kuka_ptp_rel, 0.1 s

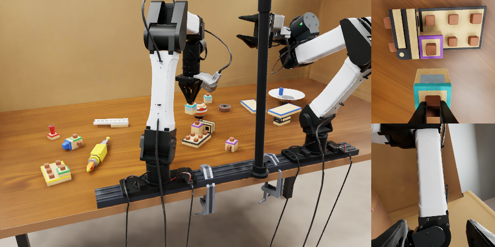R joints 7 59 30 85 -75 -20, 170 -62 388, 3 98 22, 27 -22 94, 51. L joints -33 107 91 -74 -1 108, 288 55 136, 1 0 -100, -61 79 0, 13. Camera -722 420 517, 87 -30 -40, -33 -95 -1

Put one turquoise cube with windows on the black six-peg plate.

R: PTP_REL {A1 -0.22, A2 0.12, A3 0.06, A4 0.19, A5 0.51, A6 0.55}
R: GRIP(51.5)
L: PTP_REL {A1 -0.59, A2 -0.90, A3 -0.16, A4 0.05, A5 -0.21, A6 -0.30}
L: GRIP(0.6)
